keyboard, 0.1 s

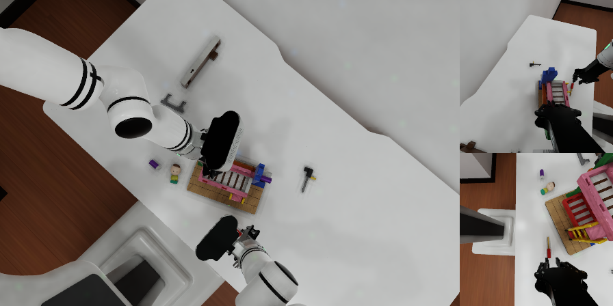R 29 789 -114, -9 99 8, 66 0 75, 24. L -10 698 65, 38 92 -14, -34 0 -94, 7. Camera 843, 0 99 13, 100 0 0

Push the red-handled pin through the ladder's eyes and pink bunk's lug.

R> f3 L> x7
